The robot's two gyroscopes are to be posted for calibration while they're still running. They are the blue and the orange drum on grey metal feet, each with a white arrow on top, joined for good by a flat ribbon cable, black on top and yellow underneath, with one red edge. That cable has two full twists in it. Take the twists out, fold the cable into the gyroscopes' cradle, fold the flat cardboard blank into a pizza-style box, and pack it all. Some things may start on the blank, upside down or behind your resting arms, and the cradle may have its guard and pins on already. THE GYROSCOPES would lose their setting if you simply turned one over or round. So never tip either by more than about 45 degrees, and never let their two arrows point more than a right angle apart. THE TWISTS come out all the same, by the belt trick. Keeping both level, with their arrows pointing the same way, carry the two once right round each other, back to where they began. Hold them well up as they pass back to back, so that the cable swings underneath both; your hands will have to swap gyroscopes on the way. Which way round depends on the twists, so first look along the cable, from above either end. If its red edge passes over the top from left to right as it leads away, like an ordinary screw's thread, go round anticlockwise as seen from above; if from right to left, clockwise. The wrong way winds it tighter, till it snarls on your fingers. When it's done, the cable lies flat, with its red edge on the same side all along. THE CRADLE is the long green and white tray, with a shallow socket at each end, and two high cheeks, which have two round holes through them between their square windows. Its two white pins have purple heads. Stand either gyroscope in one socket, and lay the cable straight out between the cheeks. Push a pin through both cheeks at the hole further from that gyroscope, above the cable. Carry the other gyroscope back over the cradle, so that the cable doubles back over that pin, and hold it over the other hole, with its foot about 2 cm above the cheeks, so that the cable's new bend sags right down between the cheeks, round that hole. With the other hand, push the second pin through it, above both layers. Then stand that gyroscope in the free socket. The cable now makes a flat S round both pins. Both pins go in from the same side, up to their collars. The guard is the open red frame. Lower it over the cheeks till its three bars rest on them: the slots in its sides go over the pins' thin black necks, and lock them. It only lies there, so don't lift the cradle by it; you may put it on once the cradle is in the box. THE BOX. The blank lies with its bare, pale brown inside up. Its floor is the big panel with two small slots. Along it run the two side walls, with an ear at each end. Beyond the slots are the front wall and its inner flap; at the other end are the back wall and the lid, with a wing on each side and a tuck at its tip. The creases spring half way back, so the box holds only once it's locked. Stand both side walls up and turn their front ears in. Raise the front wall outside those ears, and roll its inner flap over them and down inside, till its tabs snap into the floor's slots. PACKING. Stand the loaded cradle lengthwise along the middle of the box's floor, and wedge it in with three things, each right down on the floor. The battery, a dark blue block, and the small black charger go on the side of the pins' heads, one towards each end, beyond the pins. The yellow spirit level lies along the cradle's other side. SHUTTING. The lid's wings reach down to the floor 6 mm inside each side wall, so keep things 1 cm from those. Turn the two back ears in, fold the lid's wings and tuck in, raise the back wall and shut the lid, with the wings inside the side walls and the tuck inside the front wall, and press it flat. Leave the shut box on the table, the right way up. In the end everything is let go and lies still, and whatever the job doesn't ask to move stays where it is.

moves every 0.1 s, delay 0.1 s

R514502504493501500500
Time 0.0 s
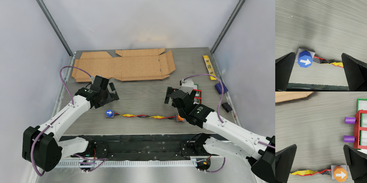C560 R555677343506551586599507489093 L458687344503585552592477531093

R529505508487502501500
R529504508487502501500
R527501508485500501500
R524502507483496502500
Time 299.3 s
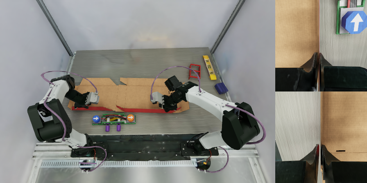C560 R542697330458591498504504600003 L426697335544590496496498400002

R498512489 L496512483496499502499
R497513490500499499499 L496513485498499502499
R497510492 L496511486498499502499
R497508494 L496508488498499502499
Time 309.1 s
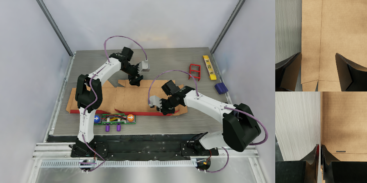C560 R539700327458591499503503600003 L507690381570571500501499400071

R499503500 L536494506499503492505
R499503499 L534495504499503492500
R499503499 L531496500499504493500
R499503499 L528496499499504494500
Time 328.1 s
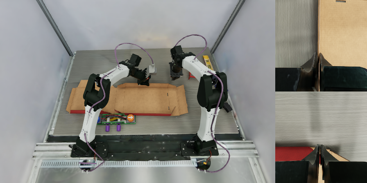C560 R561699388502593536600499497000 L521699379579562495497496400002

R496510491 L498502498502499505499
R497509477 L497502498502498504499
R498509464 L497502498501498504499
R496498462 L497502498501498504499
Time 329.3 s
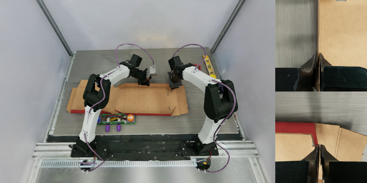C560 R557693372499593537600501500001 L522699379578563497497499400002

R511456481504506510509 L496502498499498503499
R516481474503506516500 L496502498499498503499
R521502472504507521511 L496501498499498503499
R518510476506507525507 L496501498499498503499
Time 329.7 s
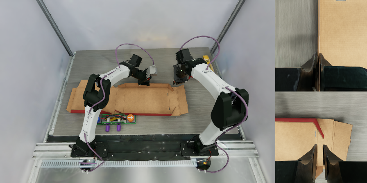C560 R562682367492590543599511494012 L522699379578563497497499400002

R511510484510506527512 L496502498499498503499
R506506490513505529508 L496502498499498503499
R505503493515504529513 L496501498499498503499
R505501494516504530508 L496501498499498503499
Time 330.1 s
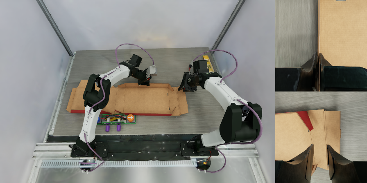C560 R572689360476582552592536486028 L522699379578563497497499400002

R505500494516503530512 L496502498499498503499
R505500493516503530508 L496502498499498503499
R505499493516502530513 L496502498499498503499
R505498492517501530508 L496502498499498503499
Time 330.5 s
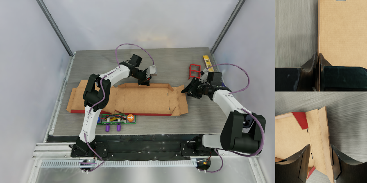C560 R578693357462567564578560483042 L522699379578563497497499400002

R503496492517500528512 L496502498499498503499
R501494493516499525508 L496501498499498503499
R498493494514498522506 L496501498499499503499
R494492496511497517500 L496501498498499502499
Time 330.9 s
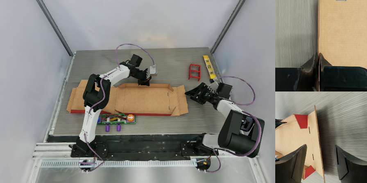C560 R583694355455551573565575488052 L522699379577563498497500400002

R494495494508497515507 L496501498498499502499
R494496493507497514507 L496501498
R496500492505497514505 L496501498498499502499
R496502491504498514500 L496501498
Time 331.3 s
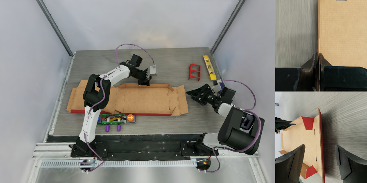C560 R584693355452541577558581493059 L522699379577563498497500400002

R496501490504498513500 L496501498498499502499
R495500490505498513500 L496501498498499502499
R494499491504497511500 L496501498498499502499
R492498493502496508500 L497501499
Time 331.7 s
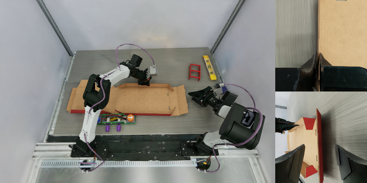C560 R586695354450534580551586495059 L522699379577563498497500400002

R490497494501496506500 L497500500
R490497493500496505500 L497500500
R491498494500497505500 L497500500
R491498493500497505500 L497500500
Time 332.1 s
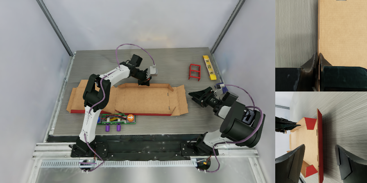C560 R586694354449533580550586496059 L522699379577563498497500400002

R491498493500497505500 L497500500
R490499493500497505500 L497500500
R491499493499497505500 L498500500
R491499493499497505500 L498500500
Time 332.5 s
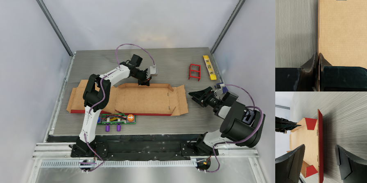C560 R586694354450532580551586497059 L522699378577564498497500400002

R490500492499497506500 L498500500
R490500492499497506500 L498500500
R490500492499497506500 L498500500
R490501492498497505500
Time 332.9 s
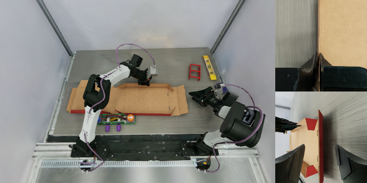C560 R586694355449532580550586497059 L522699378576564498497500400002

R490501492498497505500
R490501492498497505500
R490501491498497506500
R490501491498497506500
R490502491498497506500
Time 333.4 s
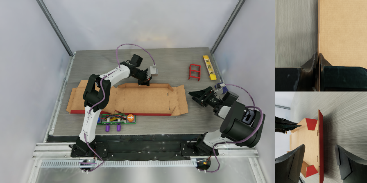C560 R586694355449532580550586498059 L521699378576565498497500400002

R490502492498497505500
R490502492498497505500
R490502492498497505500
R490502492498497506500
R490502492498497506500
R491501492498497505500
R492501493498497504500
R493501494498498504500
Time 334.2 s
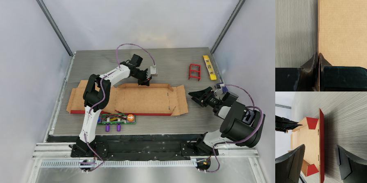C560 R585694354448531580549587498059 L521699378576565498497500400002

R493502494498498504500
R491507493498498504500
R490513493498498504500
R488518493498498504500
R488520493499498504500
R481513496500498502500
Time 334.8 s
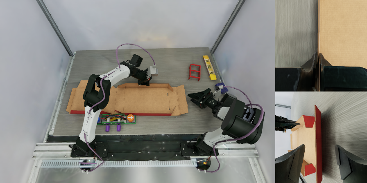C560 R584699352448532579547588495059 L521699378576565498498500400002

R473505498
R470494500
R475488501
R482476503
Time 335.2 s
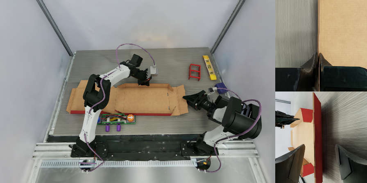C560 R576700351444532577546589497059 L521699378576565498498500400002

R486467503502503500500
R483466501
R480470499496502503500
R474477499494502503500
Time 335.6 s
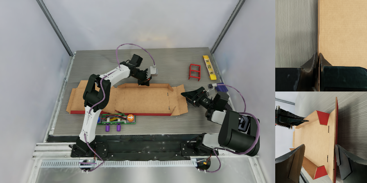C560 R571688352446528579549587503059 L521699378576565498498500400002

R471480500493502504500
R479489499494503503500
R490496500494503503500
R513503501494504503500
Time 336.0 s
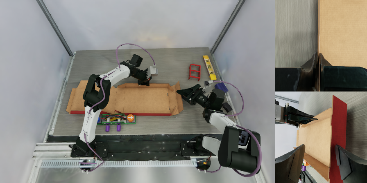C560 R564683352445529578548588501059 L521699378576565498498500400002

R527506501495502502500
R538506501497501502500
R540506499
R529509495501495500500
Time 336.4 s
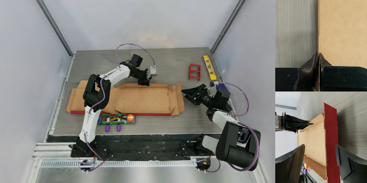C560 R576685354451532581546589493059 L521699378576565498498500400002

R520511494502493500500
R506517494502492500500
R497519495502493500500
R493517497503494499500
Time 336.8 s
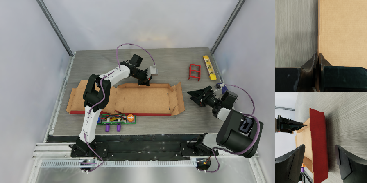C560 R582691353449533579545589492059 L521699378576565498498500400002

R493510498504495499500
R493509497504496499500
R493509497504496499500
R492510496503497500500
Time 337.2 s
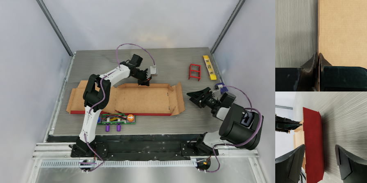C560 R582694353449532580546588494059 L521699378576565498498500400002

R492511496502497500500
R491509496502496500500
R491509497502497500500
R491508496501497501500
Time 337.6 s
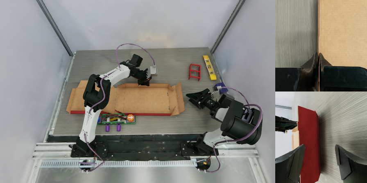C560 R582698353448532580547588495059 L521699378576565498498500400002

R491506496501497501500
R493503497501497501500
R493501497
R492502496500497501500
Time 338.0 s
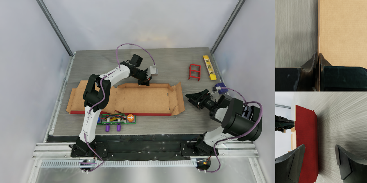C560 R582699353449531580547588496059 L521699378576565498498500400002

R492502495499497502500
R492502495499497502500
R492502495499497502500
R492502495499497502500
R492502495499497502500
R492502495499497502500
R492502495499497502500
R494502496
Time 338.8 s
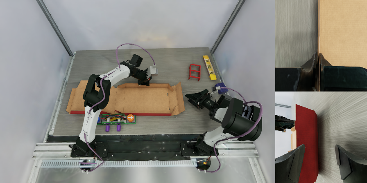C560 R581699352447531579547588497059 L521699378576565498498500400002

R497501497
hold
hold
hold
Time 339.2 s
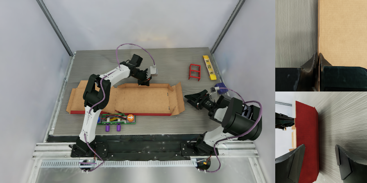C560 R580699352446531578546589497059 L521699378576565498498500400002

hold
R487501500
R474501500
R464501502
R466498507501504498500
